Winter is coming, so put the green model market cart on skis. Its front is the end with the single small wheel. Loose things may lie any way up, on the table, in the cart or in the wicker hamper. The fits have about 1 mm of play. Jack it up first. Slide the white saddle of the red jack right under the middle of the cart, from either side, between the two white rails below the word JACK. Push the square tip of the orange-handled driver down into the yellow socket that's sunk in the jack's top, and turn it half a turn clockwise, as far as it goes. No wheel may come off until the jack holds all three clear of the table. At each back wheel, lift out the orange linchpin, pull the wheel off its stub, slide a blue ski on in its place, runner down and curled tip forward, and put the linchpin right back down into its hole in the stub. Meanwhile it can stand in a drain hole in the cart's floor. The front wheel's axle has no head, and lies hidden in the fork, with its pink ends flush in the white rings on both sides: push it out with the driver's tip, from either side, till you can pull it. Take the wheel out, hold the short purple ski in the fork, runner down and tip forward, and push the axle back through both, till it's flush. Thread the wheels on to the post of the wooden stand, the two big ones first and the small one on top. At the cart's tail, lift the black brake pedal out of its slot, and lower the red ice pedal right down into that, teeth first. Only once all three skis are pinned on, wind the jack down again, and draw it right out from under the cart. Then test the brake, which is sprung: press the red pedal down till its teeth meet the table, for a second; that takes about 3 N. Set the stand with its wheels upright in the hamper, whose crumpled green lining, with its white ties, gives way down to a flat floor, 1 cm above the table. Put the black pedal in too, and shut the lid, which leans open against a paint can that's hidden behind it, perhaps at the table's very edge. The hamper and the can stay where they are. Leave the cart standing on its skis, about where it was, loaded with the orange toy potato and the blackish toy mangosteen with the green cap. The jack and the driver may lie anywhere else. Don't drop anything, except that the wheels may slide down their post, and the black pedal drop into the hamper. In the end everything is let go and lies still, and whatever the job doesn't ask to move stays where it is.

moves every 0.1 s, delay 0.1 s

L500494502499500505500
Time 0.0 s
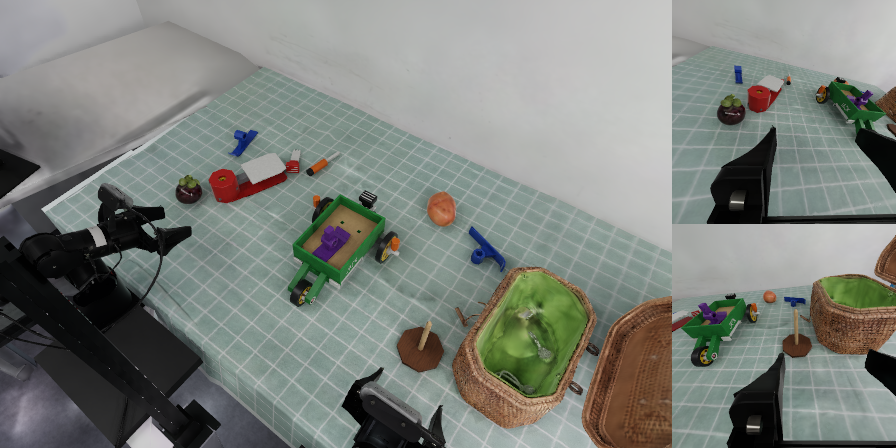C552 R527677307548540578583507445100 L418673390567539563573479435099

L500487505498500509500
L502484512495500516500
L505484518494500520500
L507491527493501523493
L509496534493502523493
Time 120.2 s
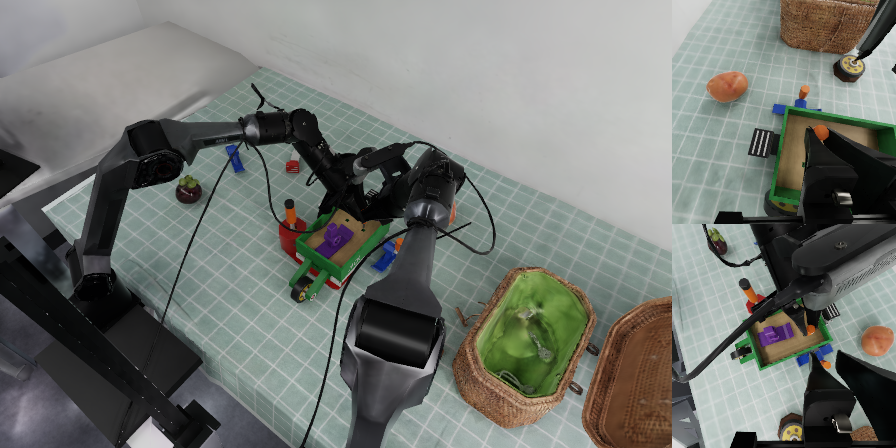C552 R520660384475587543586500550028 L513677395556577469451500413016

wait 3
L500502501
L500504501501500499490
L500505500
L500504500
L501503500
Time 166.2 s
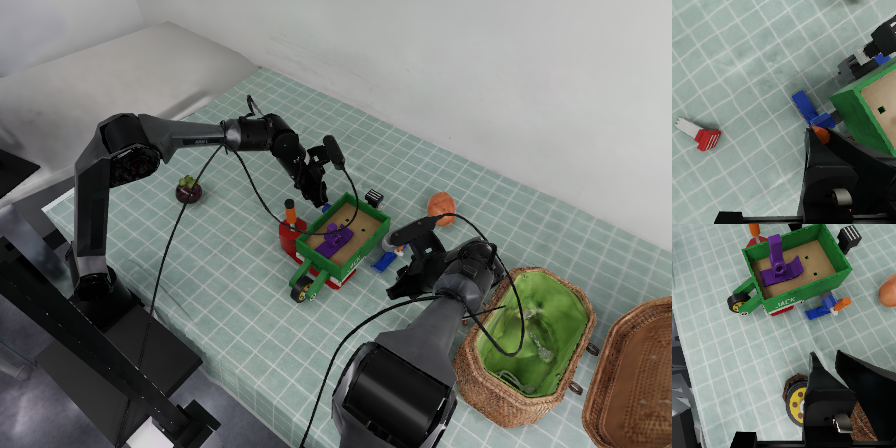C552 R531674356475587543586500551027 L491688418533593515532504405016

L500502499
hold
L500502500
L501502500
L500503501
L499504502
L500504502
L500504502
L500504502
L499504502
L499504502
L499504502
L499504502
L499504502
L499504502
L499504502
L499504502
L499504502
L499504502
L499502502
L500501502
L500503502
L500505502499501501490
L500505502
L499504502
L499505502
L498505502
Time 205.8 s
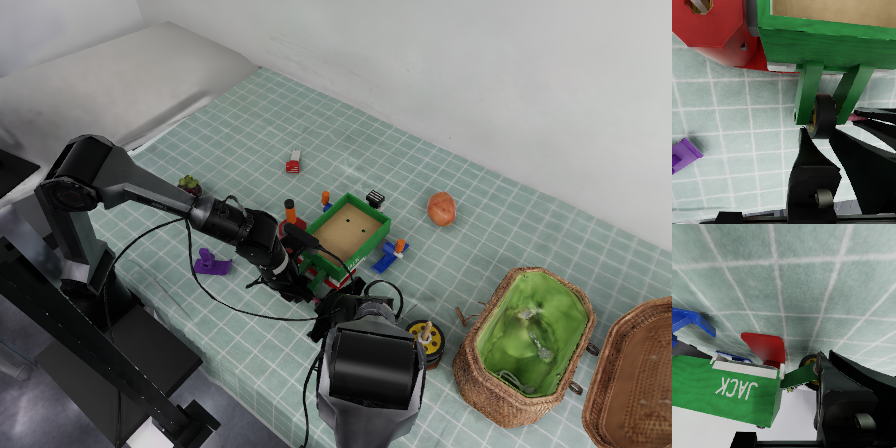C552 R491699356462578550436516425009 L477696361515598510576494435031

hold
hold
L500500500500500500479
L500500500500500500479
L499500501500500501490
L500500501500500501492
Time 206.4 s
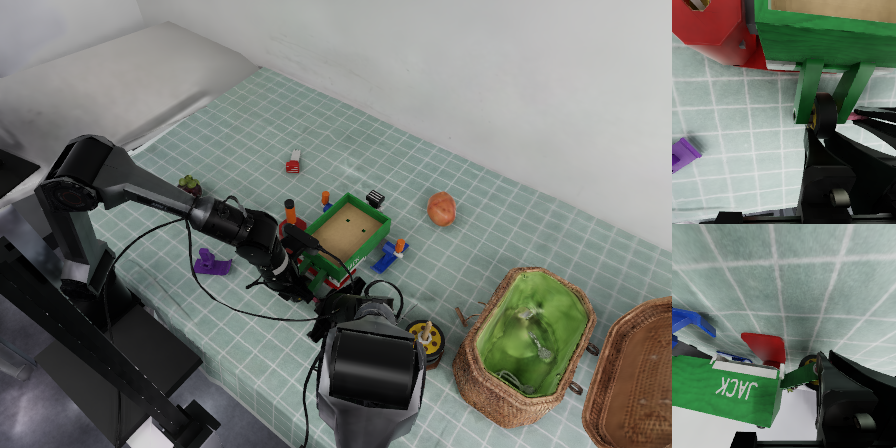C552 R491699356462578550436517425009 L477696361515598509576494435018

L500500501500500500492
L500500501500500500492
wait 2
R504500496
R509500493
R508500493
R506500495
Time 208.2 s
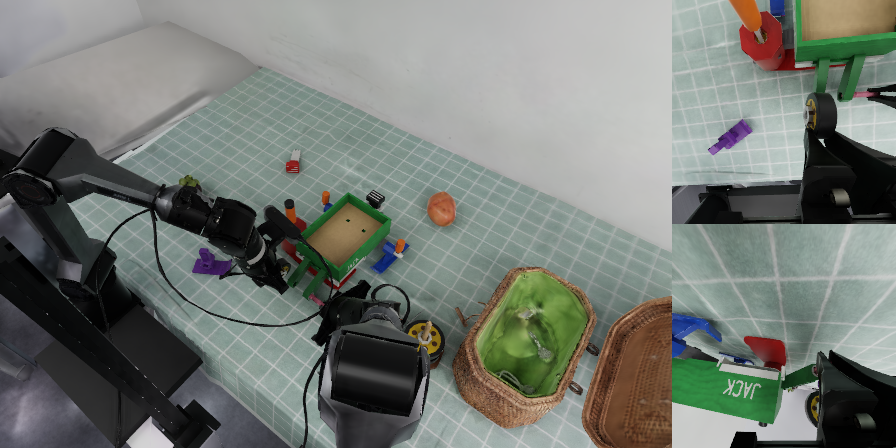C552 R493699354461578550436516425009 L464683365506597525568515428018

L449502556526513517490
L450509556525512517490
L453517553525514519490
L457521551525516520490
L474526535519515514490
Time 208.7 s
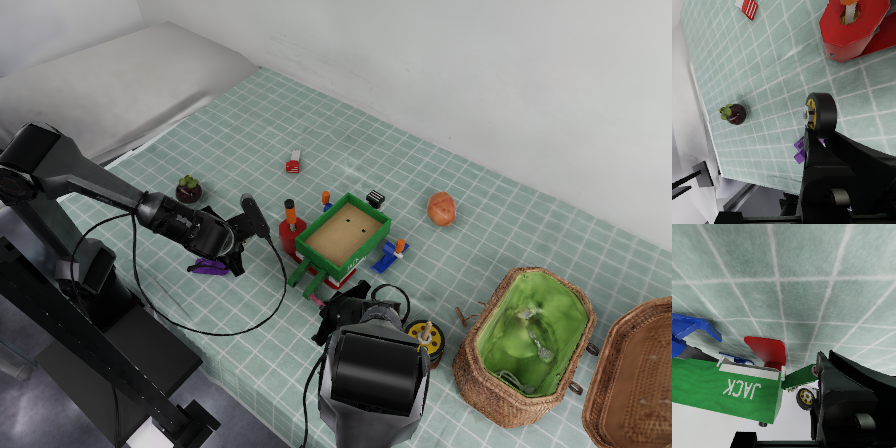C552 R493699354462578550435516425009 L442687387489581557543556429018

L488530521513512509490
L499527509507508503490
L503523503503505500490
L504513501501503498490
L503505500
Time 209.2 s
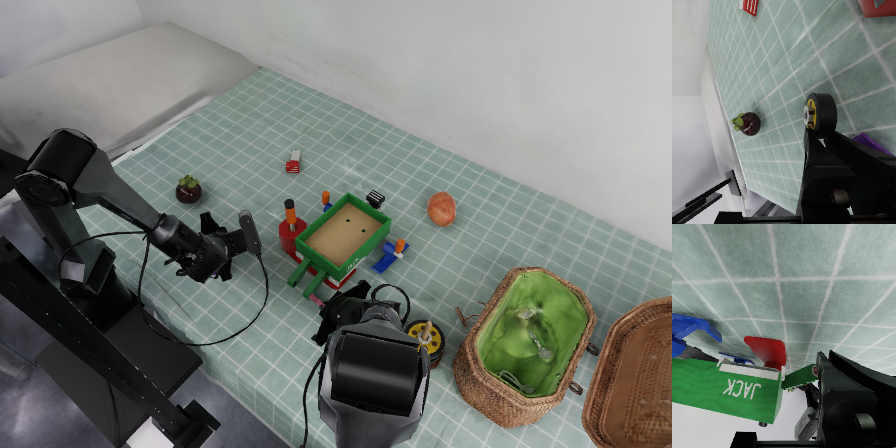C552 R493699354462578550435516425009 L436698395487572569528569433018

hold
hold
hold
L500499500502501500514
L501499500501501500513
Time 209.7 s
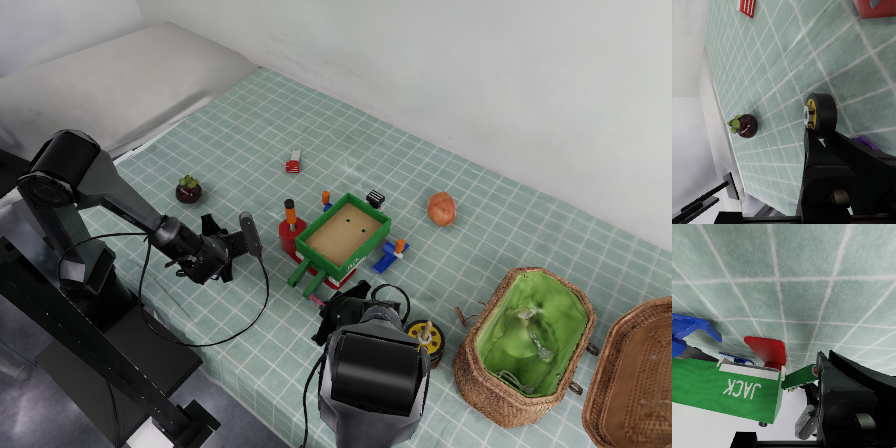C552 R493699354462578550435516425009 L436698395488572569528569433019

L501499499501501500509
hold
hold
hold
L500492492499499501500
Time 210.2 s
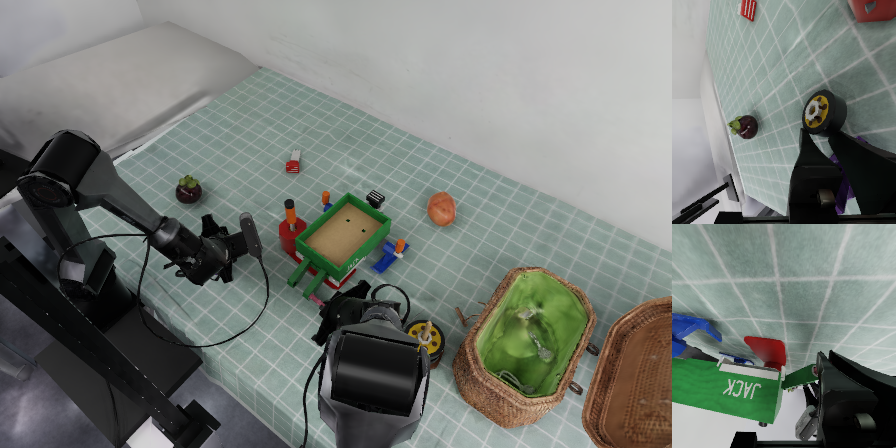C552 R493699354462578550436516425009 L437698395489571569528569433030

L501484485
L500477479495492496500
L498474476491484490500
L493474479484472481500
L490476481480463475500
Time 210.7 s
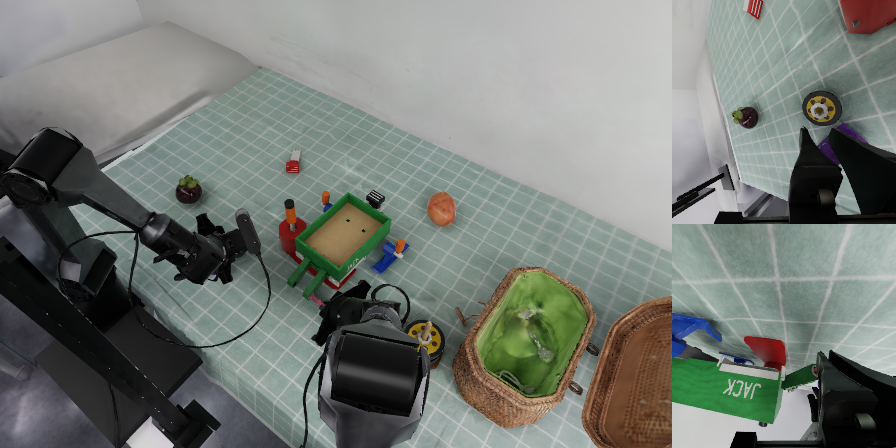C552 R493699354462578550436516425009 L437692389487575565538564433030

L486477484477457472500
L483477485476454471500
L485483486477456472500
L489488487478457472500
L496495491482465477500
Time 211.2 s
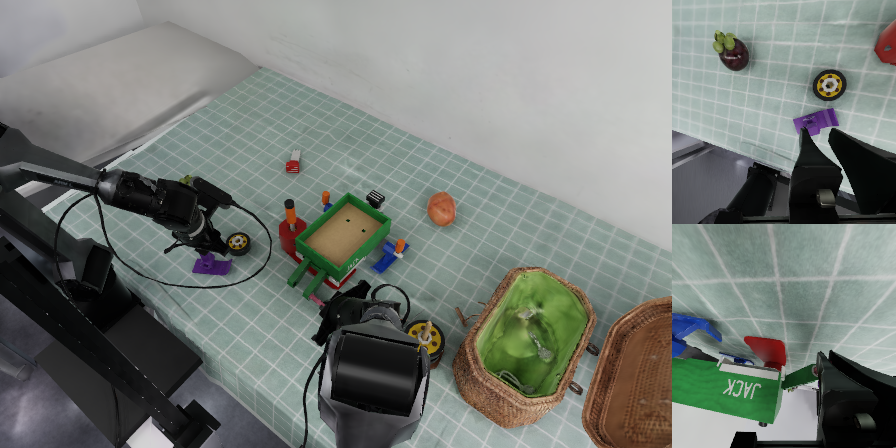C552 R493699354462578550436516425009 L430683383490594532589523460030

L501501493486473480500
L506502496492485486500
L507500497496493491500
L507498499498497495500
L507498499499498496500
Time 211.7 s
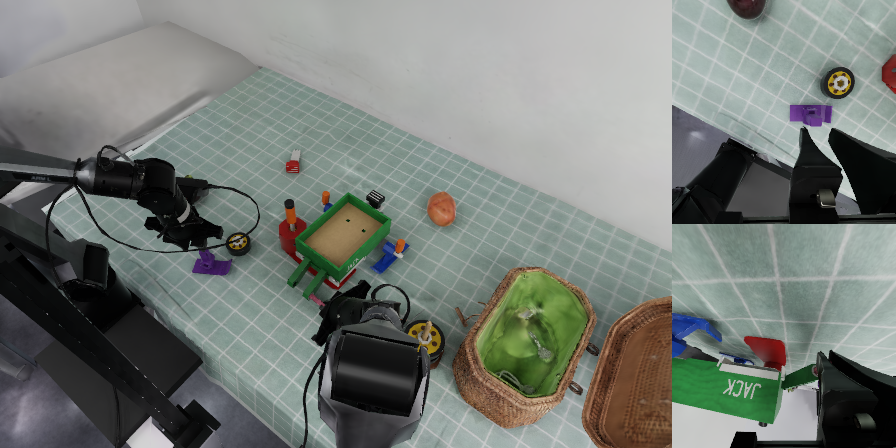C552 R493699354462578550436516425009 L427683382498598518599504486030

L506498499499499496500
L506498499499499496500
L506498499499500496500
L504498500
L503498500
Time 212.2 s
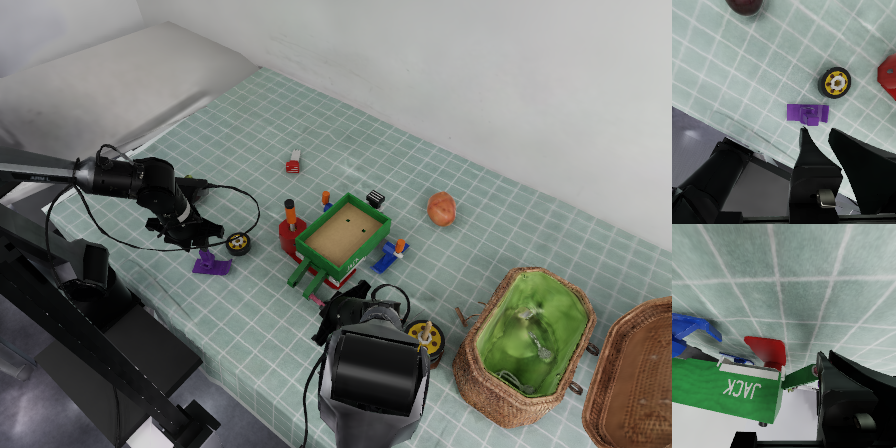C552 R493699354462578550436516425009 L429683381501599517599501488030

hold
hold
hold
L501511503
L501522505
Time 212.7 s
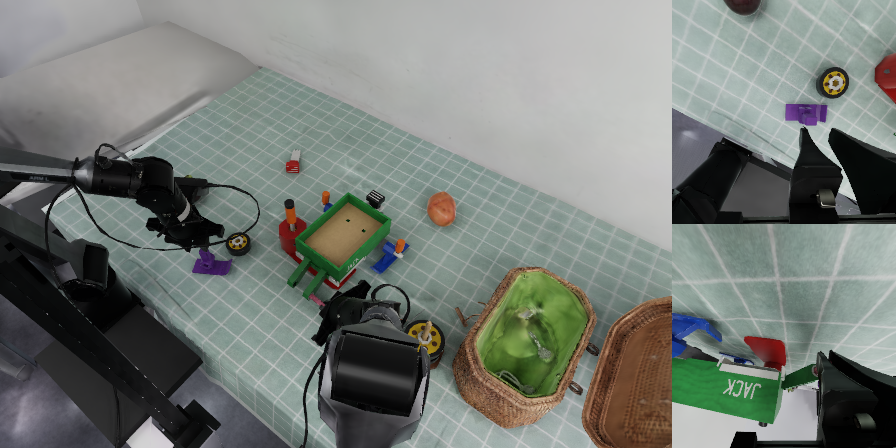C552 R493699354462578550436516425009 L429683382502599517599500487030

L500530506
L499533505
L499523504
L498512503
L497506502
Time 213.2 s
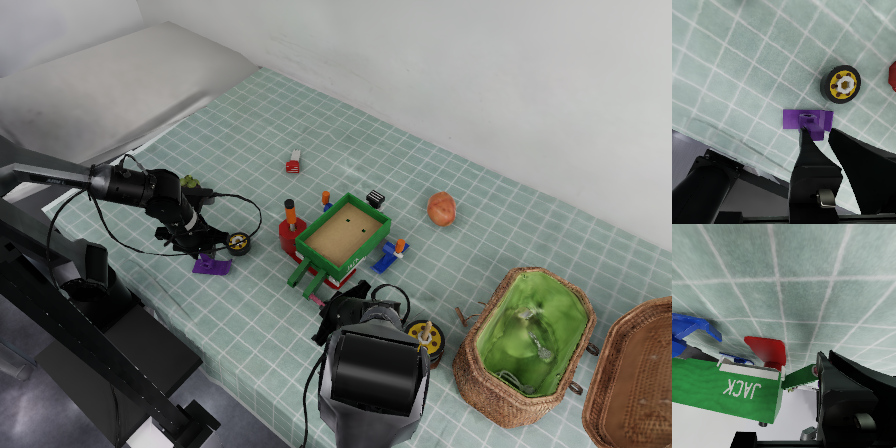C552 R493699354462578550436516425009 L430692383504599516599497488030

L496504502501500503500
L496504502501500503500
L495504501501500503500
L496504501
L497503500
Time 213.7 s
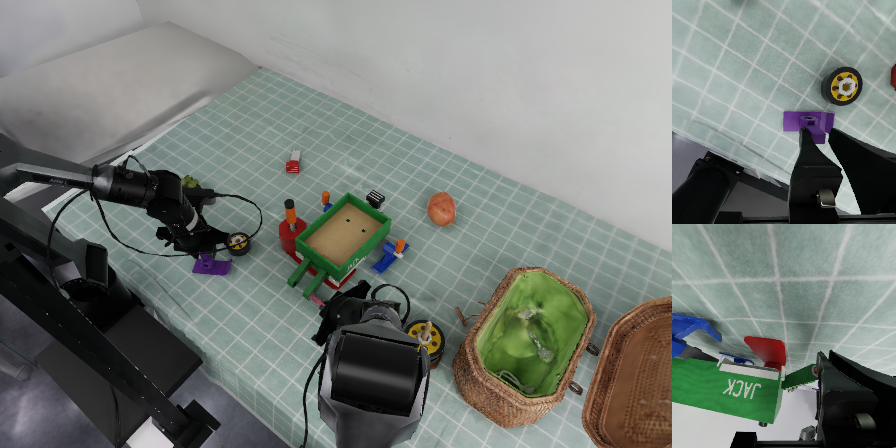C552 R493699354462578550436516425009 L430693383503599516599499488030

L498501500
hold
hold
hold
L500500500500500500479
L500500500500500500479
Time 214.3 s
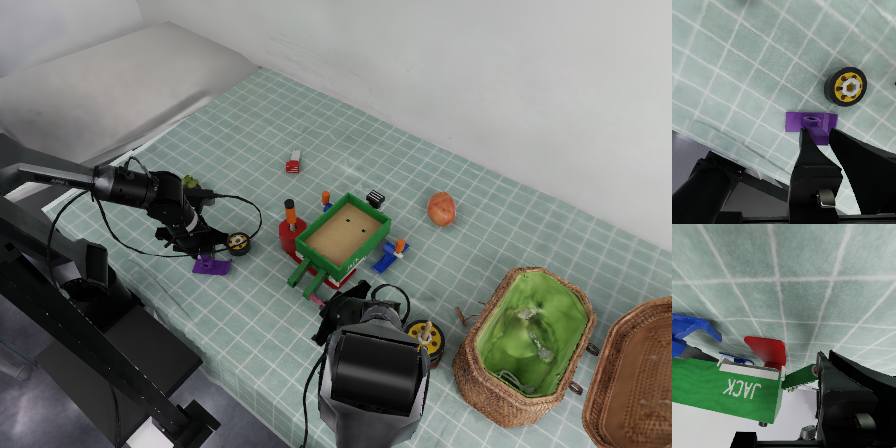C552 R493699354462578550436516425009 L429693384502599517599500488024

L500500500500501500490
L500500500500501500492
L500500500500501500492
L500500500500500500492
L498487499500501501490
L497474497500503501490
L495464489499521503490
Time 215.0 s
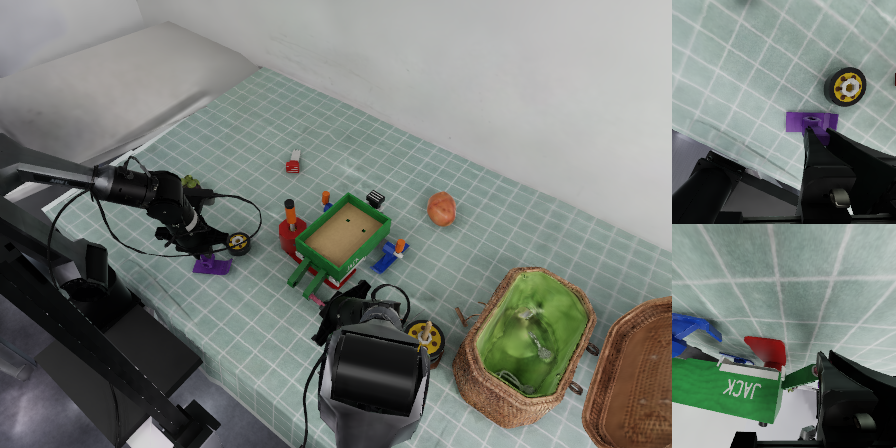C552 R493699354462578550436516425009 L429692384502599517599500488018

L495460481498538504490
L499467472496552504490
L504473467495559504490
L519482461494562501490
L531487457493562499490
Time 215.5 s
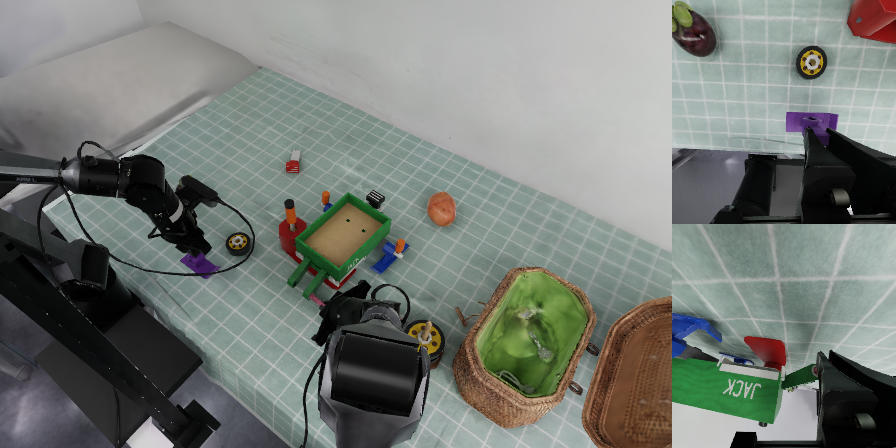C552 R493699354462578550436516425009 L428680376504599512575505434018

L549497457493561497490
L562504458493560496490
L572512463495559494490
L577516468496558492490
L577520478498557491490
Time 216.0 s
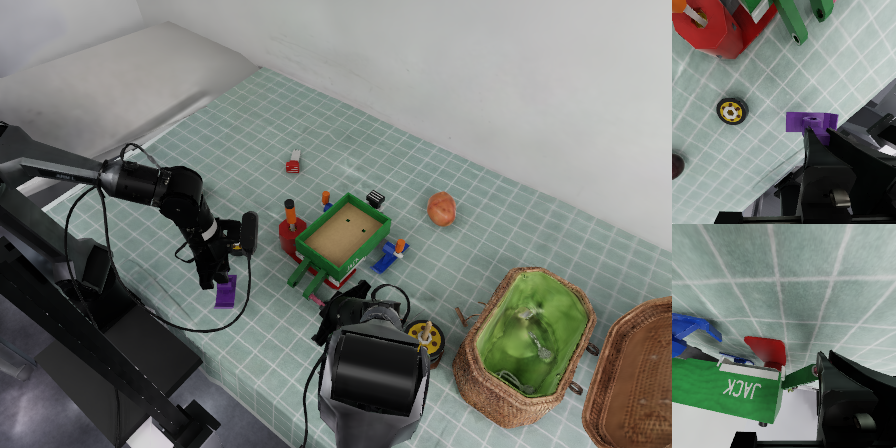C552 R493699354462578550436516425009 L448682361507600497498497400018

L575521486500556490490
L562517495501544490490
L549512502501532492490
L530504503499516494490
L516498502499506496490
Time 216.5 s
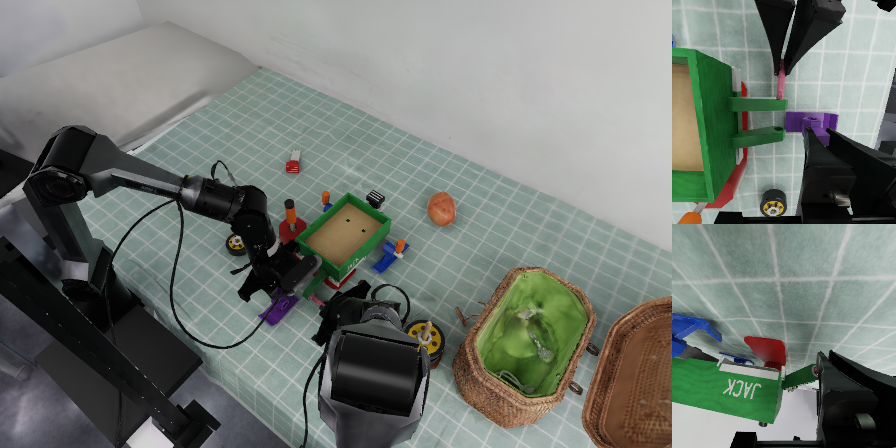C552 R493699354462578550436516425009 L472692358510599490436499423018

L509495499498501497490
L507495498498499497490
L507495498498499497490
L507495498498499498490
L506495499
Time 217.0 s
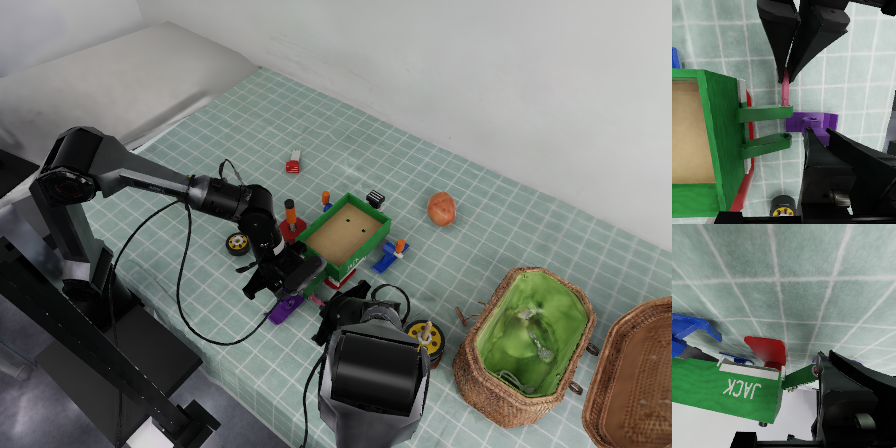C552 R493699354462578550436516425009 L474692358511599489434500425018

L504497500
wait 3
L499501501501500501490
L499501502
L501501504
L502500506
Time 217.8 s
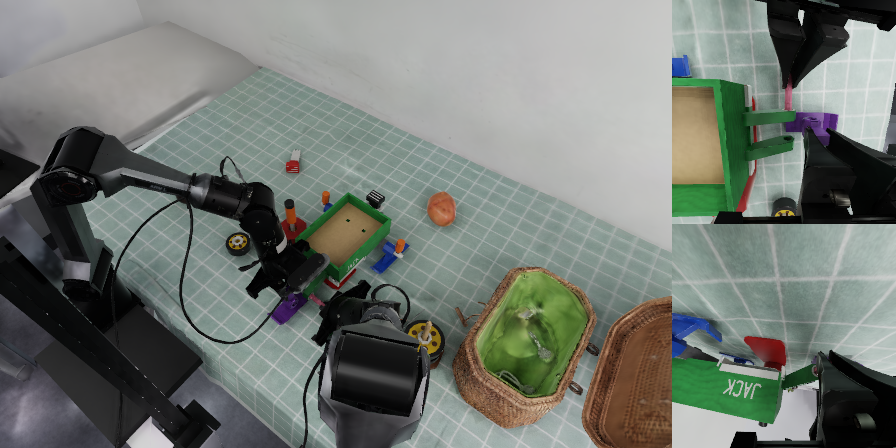C552 R493699354462578550436516425009 L476691358513598488434500424018

L501500505
L499500503
L498501502
L498501501
L498501501
L498501501
hold
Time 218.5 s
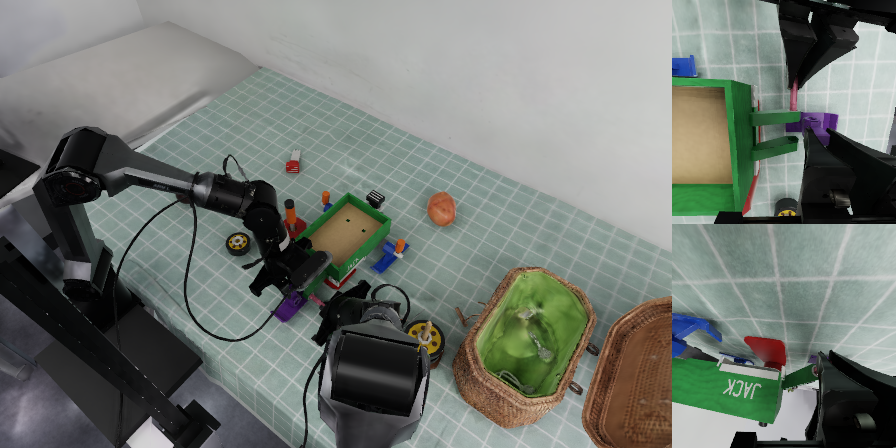C552 R493699354462578550436516425009 L477691359513598489435500424018

hold
hold
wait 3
L500500501
L501500503
L501500502
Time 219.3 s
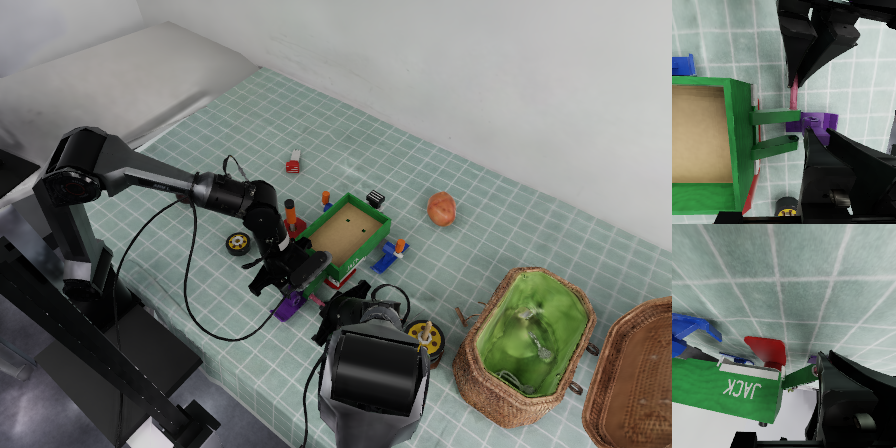C552 R493699354462578550436516425009 L476691359513599489435500424018

hold
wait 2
L501499501
L502499502
L502500503501500501490
L503500503
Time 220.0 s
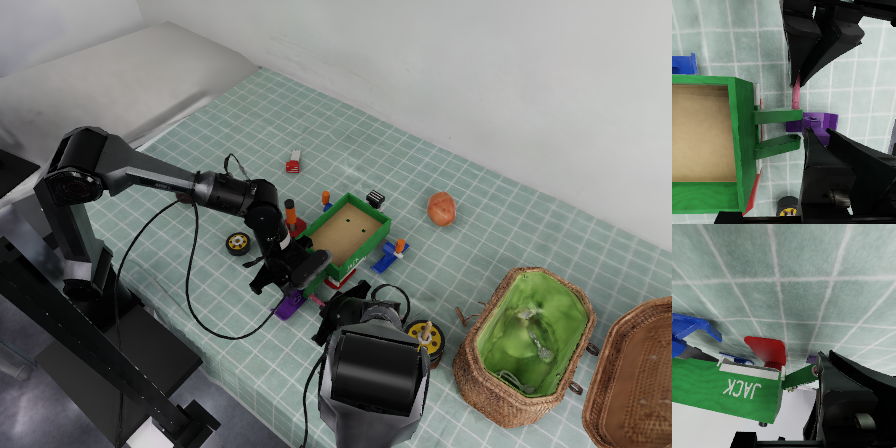C552 R493699354462578550436516425009 L477691360513599489434500424018

L503500504
L503500504
L504500506
L505500507
L504500505
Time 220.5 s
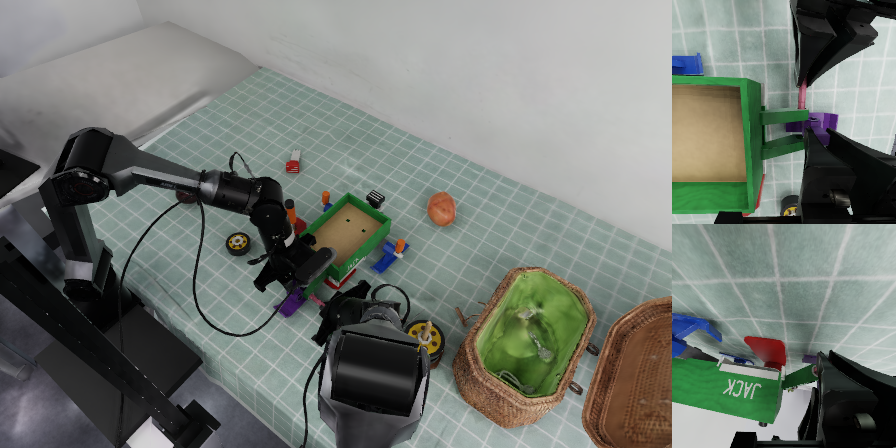C552 R493699354462578550436516425009 L478691362512599490435500424018

L502500502
hold
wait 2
L502500502
L504499504
L505499505
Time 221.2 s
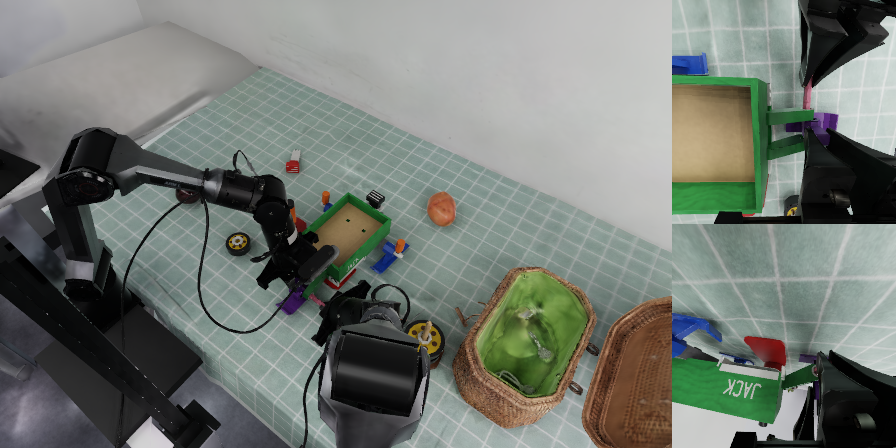C552 R493699354462578550436516425009 L479691363512599490434500424018

L505499506
L503500503
hold
hold
hold
